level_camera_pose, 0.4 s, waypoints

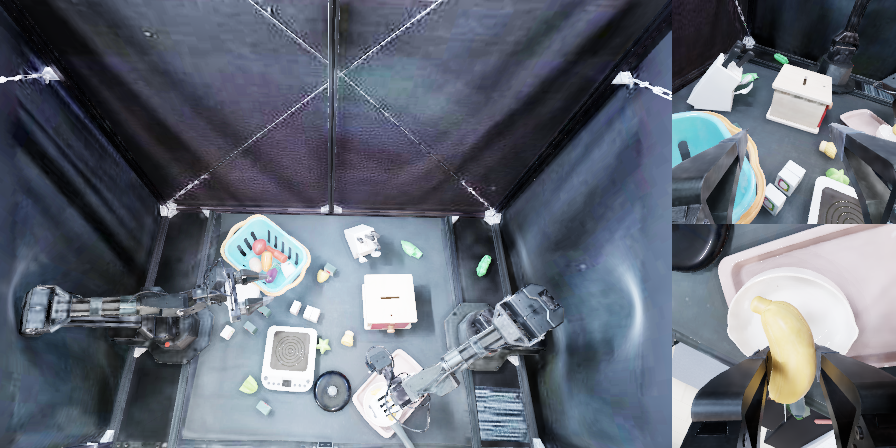R 163 1168 19, -15 98 -9, 86 18 48, 27. L -169 1015 297, 96 14 26, 29 -25 -93, 62. Camera 1243, 2 90 44, 100 -2 0
R541792255485598491586518548027 L458754324596514526529475407062

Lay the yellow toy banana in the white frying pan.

R541796255485598491585518549000
